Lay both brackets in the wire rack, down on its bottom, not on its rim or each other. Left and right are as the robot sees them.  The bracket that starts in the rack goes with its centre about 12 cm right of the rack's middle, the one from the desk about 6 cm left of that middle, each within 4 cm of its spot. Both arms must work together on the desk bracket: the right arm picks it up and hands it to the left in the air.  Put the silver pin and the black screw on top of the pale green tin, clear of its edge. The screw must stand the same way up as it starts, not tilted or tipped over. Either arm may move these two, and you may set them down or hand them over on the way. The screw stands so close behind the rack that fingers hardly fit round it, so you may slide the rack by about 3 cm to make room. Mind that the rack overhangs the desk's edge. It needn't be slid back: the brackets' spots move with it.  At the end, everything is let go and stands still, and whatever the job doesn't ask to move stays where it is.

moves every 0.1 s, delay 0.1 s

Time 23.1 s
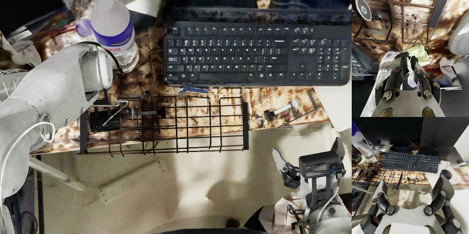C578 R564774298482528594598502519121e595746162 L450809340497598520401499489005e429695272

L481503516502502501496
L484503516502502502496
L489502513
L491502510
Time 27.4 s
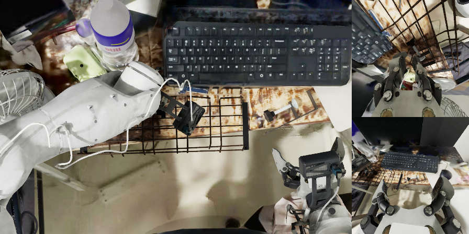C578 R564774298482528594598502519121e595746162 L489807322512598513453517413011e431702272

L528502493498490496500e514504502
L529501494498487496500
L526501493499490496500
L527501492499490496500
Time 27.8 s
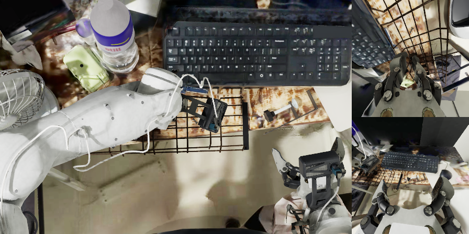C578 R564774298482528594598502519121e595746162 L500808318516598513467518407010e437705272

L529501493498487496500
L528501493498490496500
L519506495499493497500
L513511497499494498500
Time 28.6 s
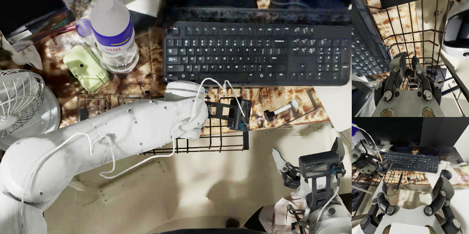C578 R564774298482528594598502519121e595746162 L512812315519597514487516402010e444712271

L500508500e501510497
L500508500e501509497
L501508499
L500507500
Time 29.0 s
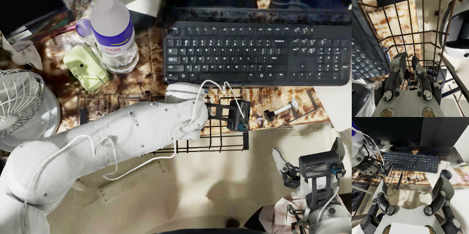C578 R564774298482528594598502519121e595746162 L513816315519597514488516402010e445715271

L500504499
L499502499
hold
hold
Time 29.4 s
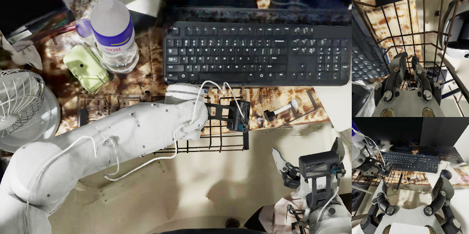C578 R564774298482528594598502519121e595746162 L513817315519597514487516402010e445716270

L498505499498501499500
L497510499497501499500
L496510500
L499506499
L501504499
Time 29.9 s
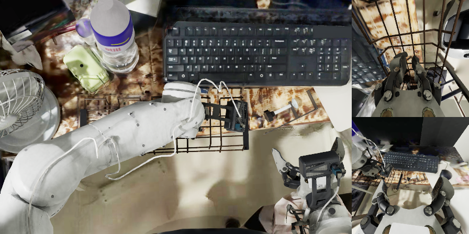C578 R564774298482528594598502519121e595746162 L512820315520597511487514402010e446717270

L500504500
L500503500
hold
L500501500500500500490
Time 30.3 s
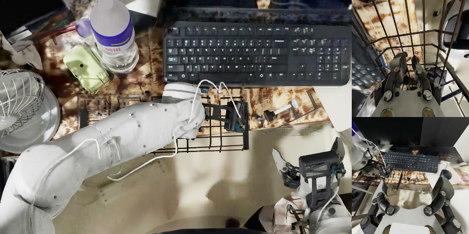C578 R564774298482528594598502519121e595746162 L512821315520597511487514402010e447718269

L500501499500500500490
L500500499500500500493
L499500499500500500493
L499501500500500500493
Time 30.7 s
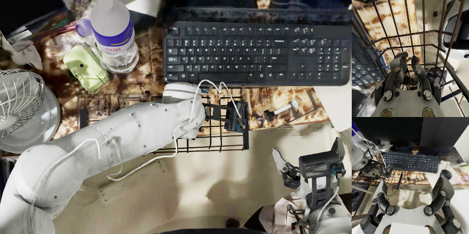C578 R564774298482528594598502519121e595746162 L512821315520597511487514402008e446718269

L499494500
L499488500
L500490501
L500495502
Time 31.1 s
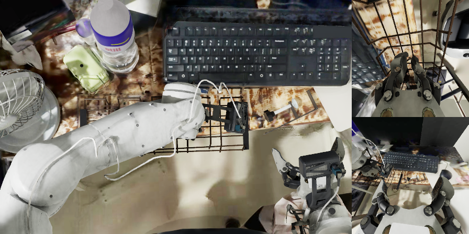C578 R564774298482528594598502519121e595746162 L512818314520597511486514402007e445717270

hold
hold
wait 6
L499488500
L497476500500498500495
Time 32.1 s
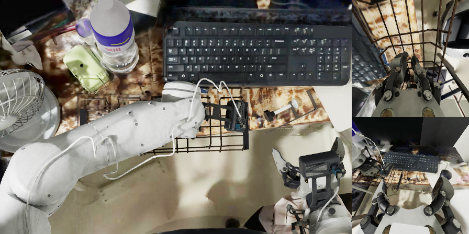C578 R564774298482528594598502519121e595746162 L511817314520597511487513402006e443715270

L486479501500491498495
L475488500500486497495
L466495499499483498495
L468494498499482497495
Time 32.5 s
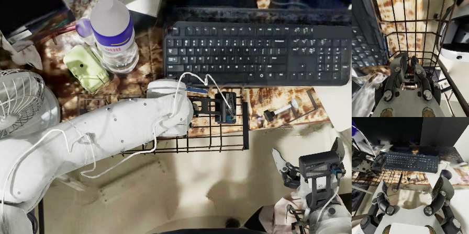C578 R564774298482528594598502519121e595746162 L503811315520597514506513401006e432713270

L468494499500482496495e463504488
L468495498499483496495e464506486
L468497497499483496495
L468497497499482496495
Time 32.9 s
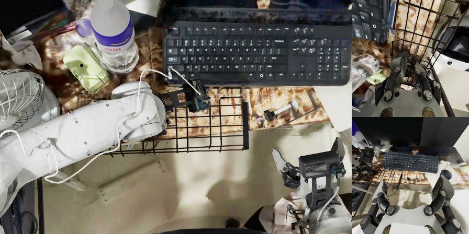C578 R564774298482528594598502519121e595746162 L491808316521596519529512405006e420713266

L467498497499482497495
L467498498499482497495
L468499499500482496495
L468500499500482496495
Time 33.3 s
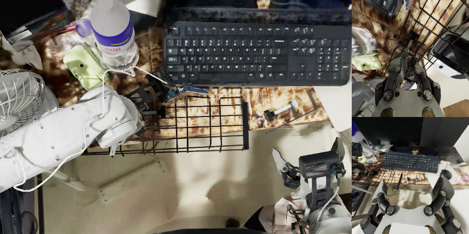C578 R564774298482528594598502519121e595746162 L477807316520595524554510416006e409713261

L469501499499483496495
L470501500499483496495e480508480
L470500502500482496495e482508480
L471501502500482496495
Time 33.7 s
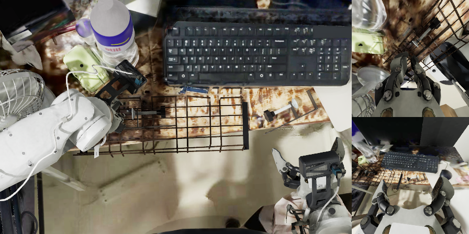C578 R564774298482528594598502519121e595746162 L465807317518594528574506433006e400714254

L473501504500482496495
L474501506499482497495
L476500509499482497495
L477499513500481497495
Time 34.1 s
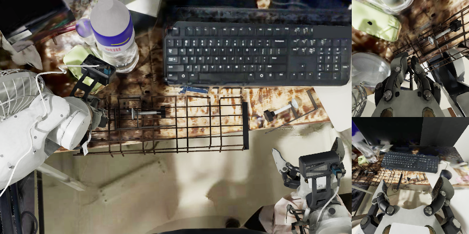C578 R564774298482528594598502519121e595746162 L453806320514594531591500458006e395715249

L481499518499481497495
L484500522499482496495
L492502530499484497495
L498504534498485498495
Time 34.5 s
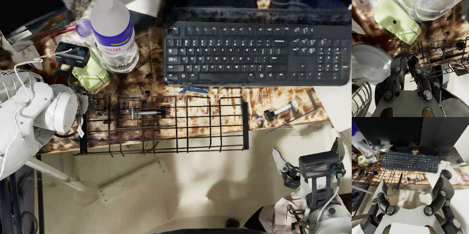C578 R564774298482528594598502519121e595746162 L446806329510594533598495483006e398717250

L502503525498490498495e521512513
L503504522499493499495e520511511
L505508519498494499495
L507507518498496499495
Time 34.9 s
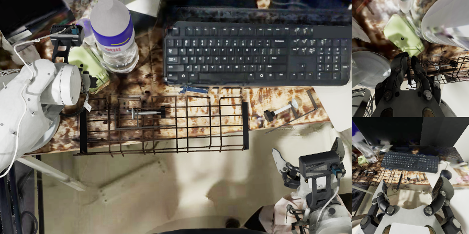C578 R564774298482528594598502519121e595746162 L447807338508594532600493495006e405721255

L505505515499497499495
L503503512
L502505507
L502507504500499500495
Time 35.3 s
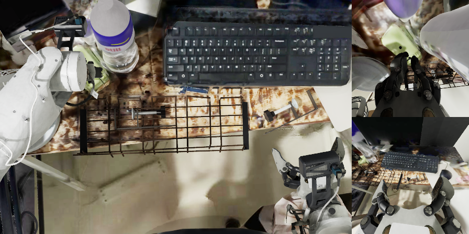C578 R564774298482528594598502519121e595746162 L449810343508595531600492499006e412722259

L502508503
L502508502
L501506502
L502507501
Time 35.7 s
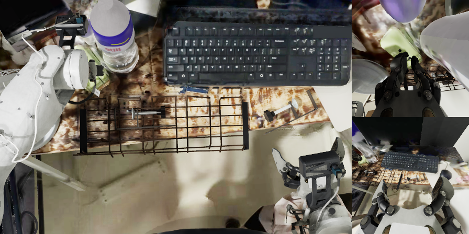C578 R564774298482528594598502519121e595746162 L449812344507595531600493500006e414723259

L502507500
L502506499
L501503500
L501503499
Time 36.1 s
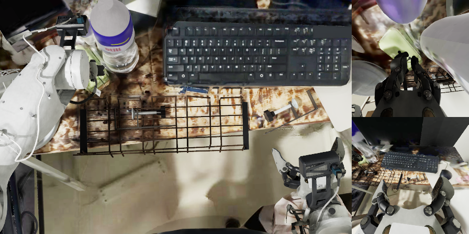C578 R564774298482528594598502519121e595746162 L450813345507595531600492500006e415724260

L501503499
L501503499
L501503499
L501503498
L501503498
L500502498
L500502498
L500503498
L500503498
L500502498
L501504498
L500505498
L500505498499500500514
L500505498499500500510
L500504498499500500507
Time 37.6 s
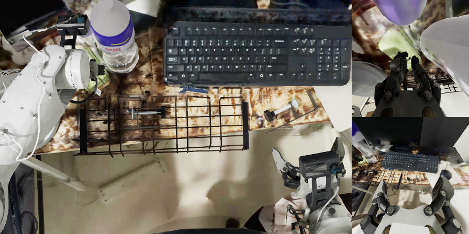C578 R564774298482528594598502519121e595746162 L450814345507595531600492500015e415724260

hold
hold
hold
L501493499
L500486498
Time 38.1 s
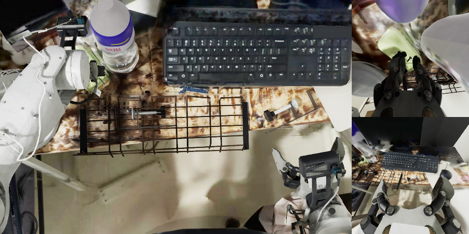C578 R564774298482528594598502519121e595746162 L450814345508595530600492500015e415724259

L497483488502498501500
L495484476503497502500
L501489466502498502500
L506492465502499502500
